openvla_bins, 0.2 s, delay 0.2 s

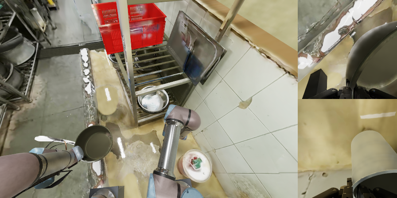R 346 279 1350, 55 27 79, -29 -83 48, 8. L -478 429 855, 35 46 81, 39 -86 32, 4. Camera 1432, 4 -53 -85

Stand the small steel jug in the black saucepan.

128 128 128 128 128 128 0 128 128 128 128 128 128 0
